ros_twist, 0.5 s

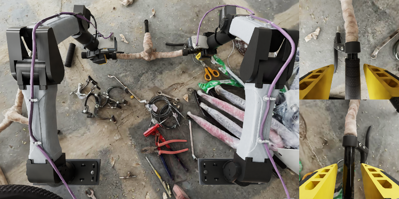R 517 -229 78, 12 44 -89, 97 13 19, 48. L 501 209 79, 5 -31 -95, -100 -7 -3, 61. Camera 84 -1 799, 26 0 -97, 0 -100 0

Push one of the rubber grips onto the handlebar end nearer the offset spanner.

right_twist: {linear: {x: -0.007, y: -0.016, z: 0.079}, angular: {x: 0.00, y: 0.00, z: 0.02}}
right_gripper: {position: 0.048}
left_twist: {linear: {x: -0.002, y: 0.007, z: 0.080}, angular: {x: -0.01, y: 0.00, z: -0.01}}
left_gripper: {position: 0.063}
